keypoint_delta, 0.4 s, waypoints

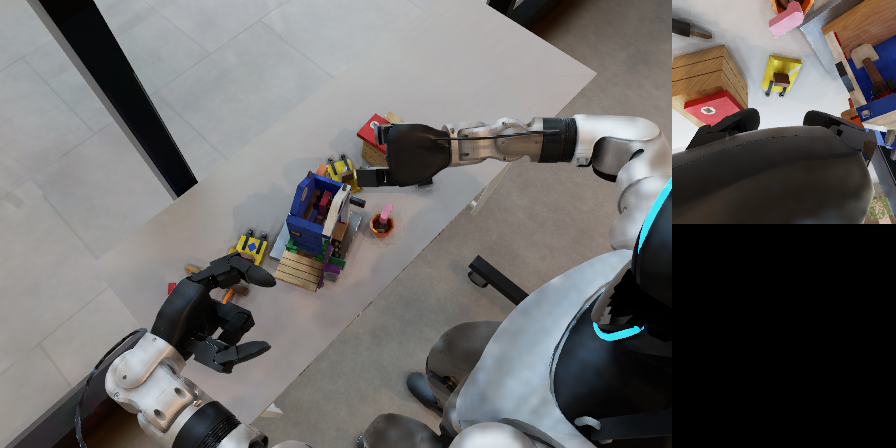R 65 590 367, -40 83 38, -81 -13 -58, 39, tips -21 62 130, -23 108 124, -51 43 53. L -80 478 112, 97 -22 -3, 4 4 100, 61, tips 22 42 129, 20 108 127, 47 33 51. Camera 719, 0 91 41, 100 0 0

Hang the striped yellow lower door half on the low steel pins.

R457547526556503507530512525t500499500 L500500497499490504497487492t500500500i500500500
